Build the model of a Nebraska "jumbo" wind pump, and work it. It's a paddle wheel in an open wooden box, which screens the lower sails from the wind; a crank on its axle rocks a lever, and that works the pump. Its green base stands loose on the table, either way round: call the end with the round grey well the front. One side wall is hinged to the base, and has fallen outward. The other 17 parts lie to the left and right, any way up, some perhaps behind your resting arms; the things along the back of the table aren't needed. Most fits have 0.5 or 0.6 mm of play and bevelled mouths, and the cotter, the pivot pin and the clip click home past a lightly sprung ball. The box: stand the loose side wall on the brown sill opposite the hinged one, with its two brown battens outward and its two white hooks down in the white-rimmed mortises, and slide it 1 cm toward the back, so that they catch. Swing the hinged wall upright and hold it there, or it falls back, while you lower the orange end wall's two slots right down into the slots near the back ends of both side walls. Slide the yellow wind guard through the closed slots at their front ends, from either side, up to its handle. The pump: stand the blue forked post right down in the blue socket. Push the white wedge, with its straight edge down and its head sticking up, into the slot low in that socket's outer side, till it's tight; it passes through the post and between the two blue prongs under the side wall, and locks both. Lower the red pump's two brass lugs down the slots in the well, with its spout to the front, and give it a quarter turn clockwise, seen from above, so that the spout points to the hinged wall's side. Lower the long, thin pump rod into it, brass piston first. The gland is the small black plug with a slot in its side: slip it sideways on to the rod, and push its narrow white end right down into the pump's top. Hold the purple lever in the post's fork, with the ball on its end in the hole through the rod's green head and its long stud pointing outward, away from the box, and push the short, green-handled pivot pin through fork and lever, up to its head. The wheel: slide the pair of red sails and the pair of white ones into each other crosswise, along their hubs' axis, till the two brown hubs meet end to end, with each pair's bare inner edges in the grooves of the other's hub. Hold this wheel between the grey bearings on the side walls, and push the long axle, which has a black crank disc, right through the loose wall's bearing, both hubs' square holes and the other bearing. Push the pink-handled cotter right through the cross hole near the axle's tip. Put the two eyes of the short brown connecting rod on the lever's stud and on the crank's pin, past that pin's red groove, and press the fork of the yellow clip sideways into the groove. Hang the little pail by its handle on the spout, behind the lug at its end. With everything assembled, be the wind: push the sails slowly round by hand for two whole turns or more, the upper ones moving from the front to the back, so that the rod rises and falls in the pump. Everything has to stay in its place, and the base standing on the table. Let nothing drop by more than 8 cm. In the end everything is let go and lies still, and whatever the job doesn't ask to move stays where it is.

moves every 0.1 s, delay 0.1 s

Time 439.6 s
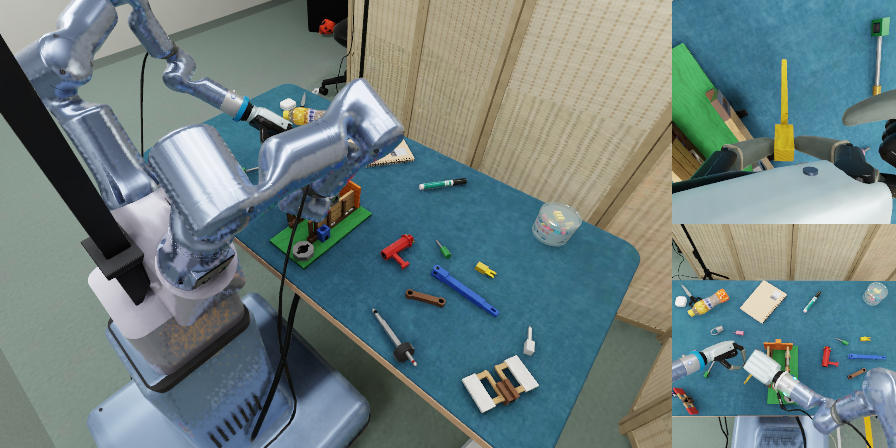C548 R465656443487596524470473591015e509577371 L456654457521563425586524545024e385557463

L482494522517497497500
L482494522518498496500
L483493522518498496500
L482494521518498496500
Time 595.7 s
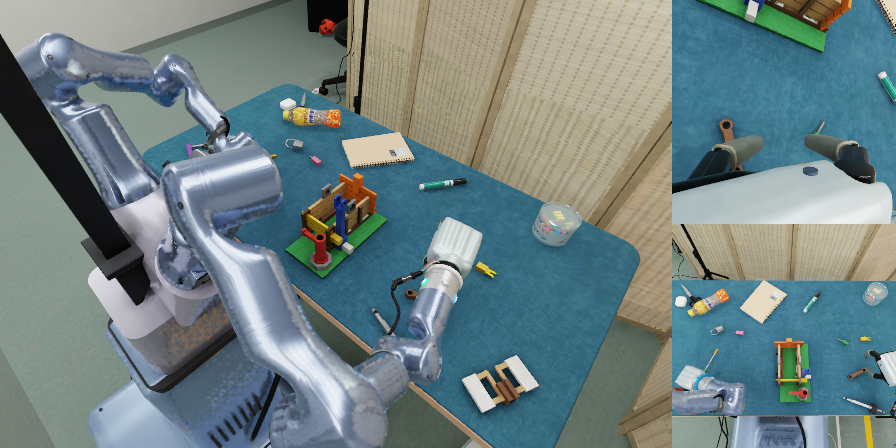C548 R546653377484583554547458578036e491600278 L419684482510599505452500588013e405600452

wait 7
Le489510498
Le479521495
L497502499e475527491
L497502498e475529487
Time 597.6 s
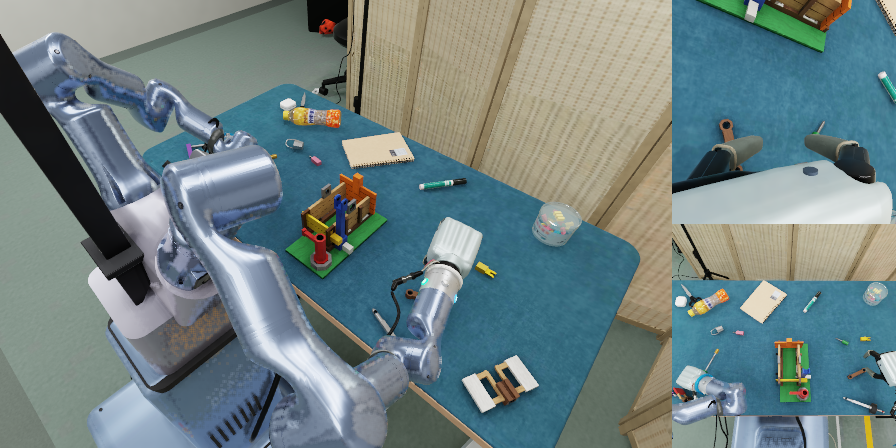C548 R546653377484583554547458578036e491600278 L419684482511599505452501588013e396611448

hold
hold
hold
L512486513505506500492
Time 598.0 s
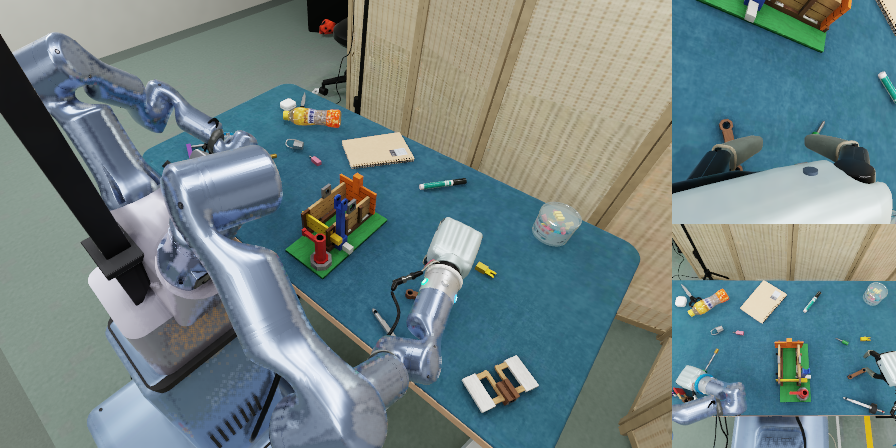C548 R546653377484583554547458578036e491600278 L419684482511599505452500588013e396610448

L524473525510512499492
L533466531514516499492
L533468528514516500492
L535468524513516500492
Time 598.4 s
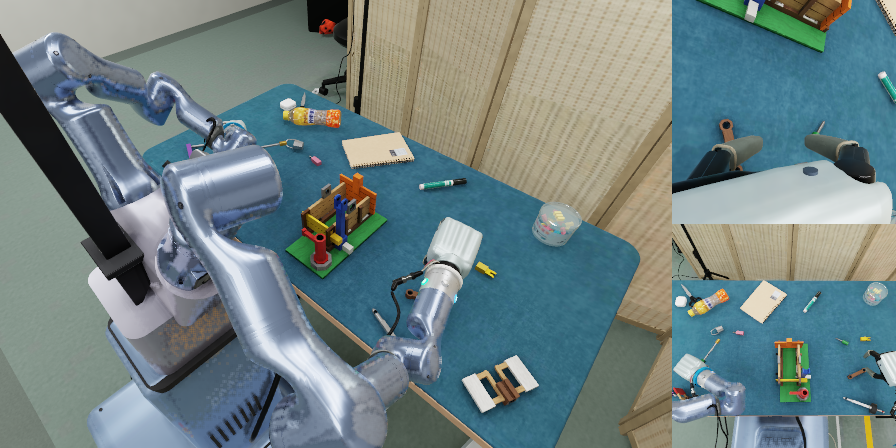C548 R546653377484583554547458578036e491600278 L429673492513597519468486594013e398607451

L536467522513516500492
L537466519513516500492
L538467516513516500492
L538466512514516500492
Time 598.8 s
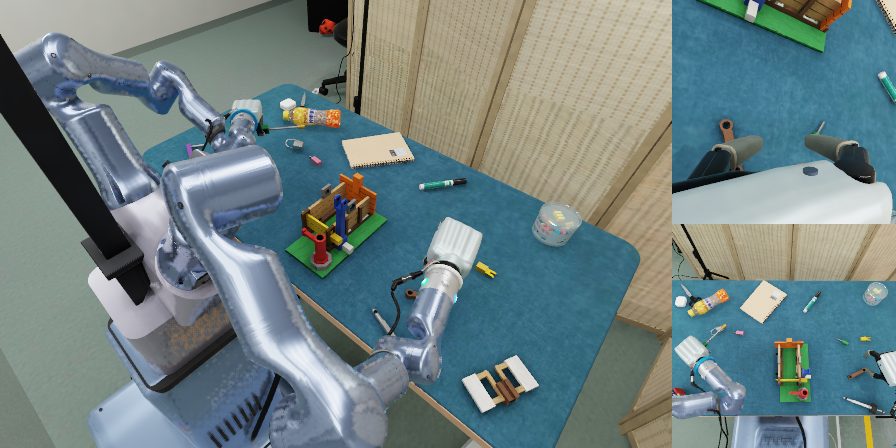C548 R546653377484583554547458578036e491600278 L443661500518593533489469594013e401602453

L538466509514516501492
L538466505513516502492
L539466502513516501492
L539466499513516501492
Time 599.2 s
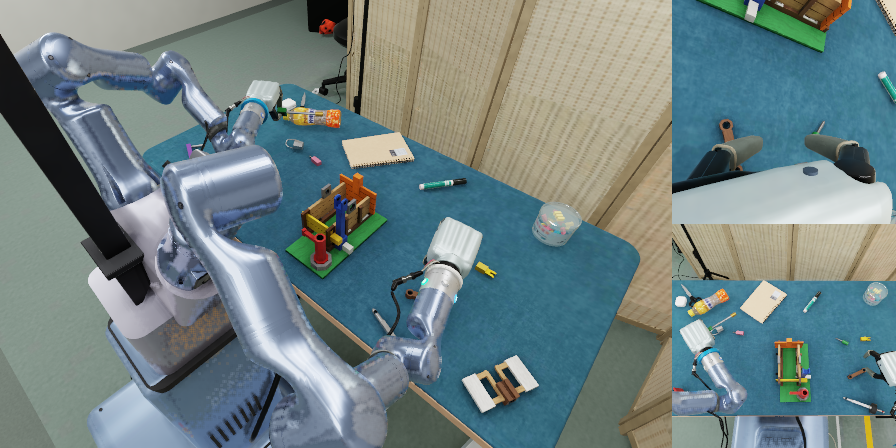C548 R546653377484583554547458578036e491600278 L459646502526585546512450586013e406596454

L538467496513516502492
L537467492514516502492
L537468490514516502492
L536469486513516502492
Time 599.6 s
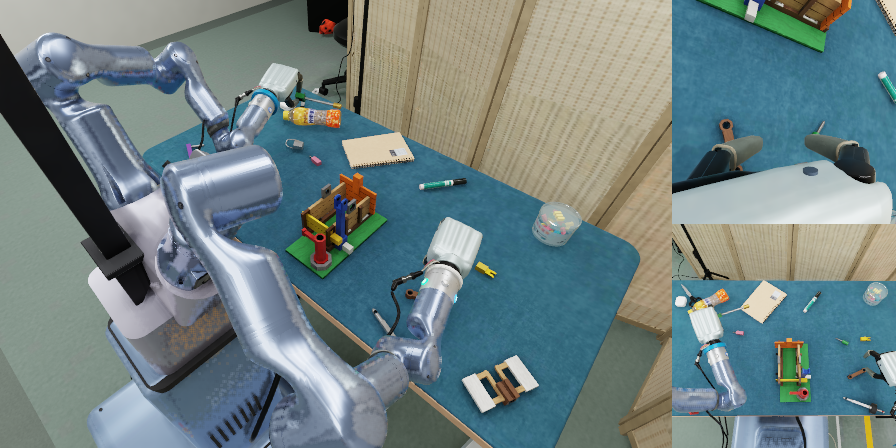C548 R546653377484583554547458578036e491600278 L472635500533577554529437572013e410592454

L535469484513515502492
L533470481514515502492
L533472478514516502492
L531474476514515502492
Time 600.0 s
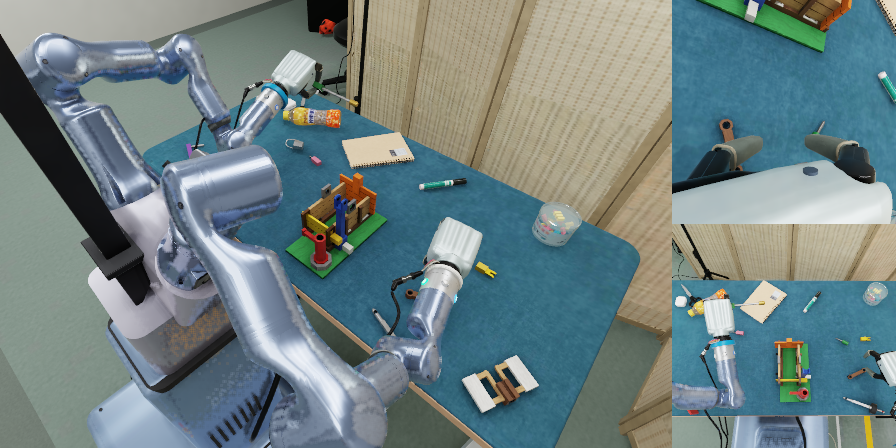C548 R546653377484583554547458578036e491600278 L486623491545567560546426549013e414587454

L530475474514515502492
L526478473513514502492
L523480474513513503492
L516485480509509502492
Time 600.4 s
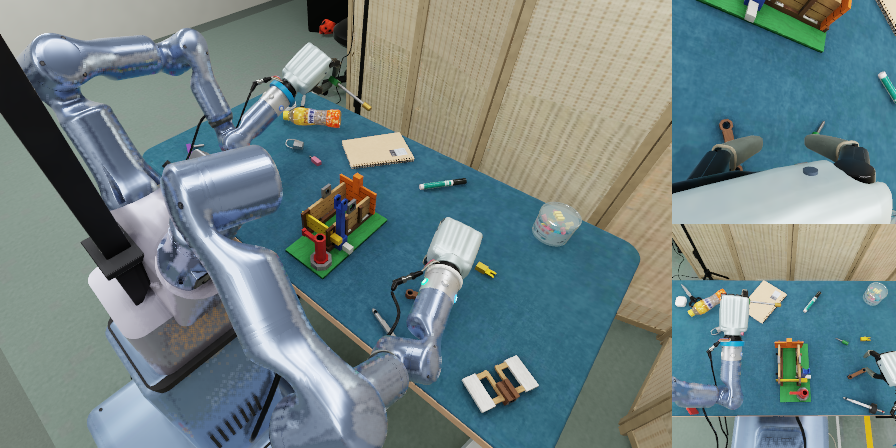C548 R546653377484583554547458578036e491600278 L496615481553558562555421526013e417584453

L515487478509509501492e502496500
L517486474511511502492e502496499
L514490479509510502492
L512491478509509502492
